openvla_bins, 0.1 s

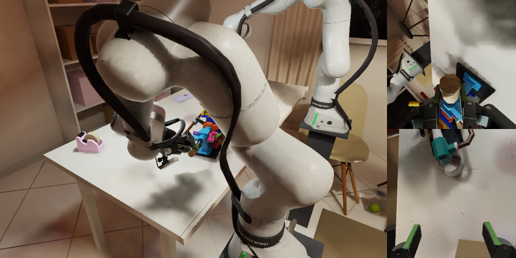R 198 -277 1421, -3 100 -6, -80 1 60, 86. L -1 80 980, 73 33 60, -67 50 55, 25. Camera 642, -1 -88 -48

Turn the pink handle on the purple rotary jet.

128 128 128 128 128 128 255 128 127 130 128 128 128 0
